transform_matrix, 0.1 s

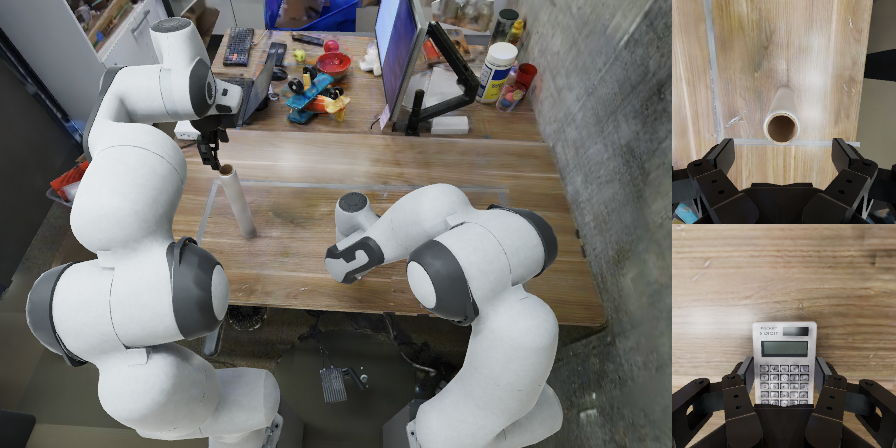R 439 -7 35, -1 -2 -100, 0 -100 2, 52. L 552 331 393, 1 0 -100, -100 0 -1, 85. Camera -80 8 1090, 53 3 -85, 5 -100 -1
right matrix: 1.000 0.001 -0.006 0.439 0.001 -1.000 -0.023 -0.007 -0.006 0.023 -1.000 0.035; gripper: 0.052
left matrix: -0.001 -1.000 0.009 0.552 -1.000 0.001 0.005 0.331 -0.005 -0.009 -1.000 0.393; gripper: 0.085

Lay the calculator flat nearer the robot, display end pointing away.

right matrix: 1.000 0.002 0.003 0.449 0.002 -1.000 0.004 -0.001 0.003 -0.004 -1.000 0.020; gripper: 0.085
